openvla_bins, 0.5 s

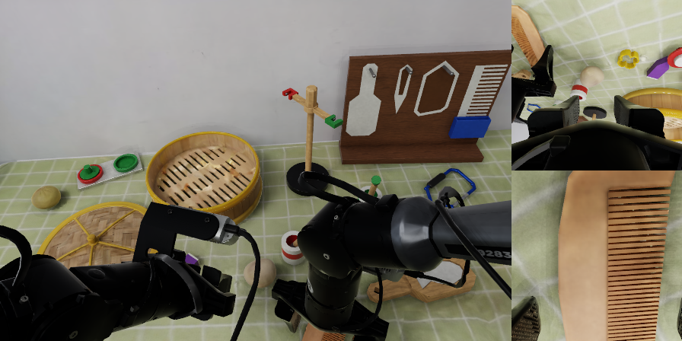R 94 227 506, 5 75 66, 90 26 -36, 75. L -60 137 460, 42 17 89, -88 -13 45, 41. Camera 539, -7 -71 -70

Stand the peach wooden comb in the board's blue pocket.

128 128 127 127 129 128 158 128 128 128 128 128 128 101
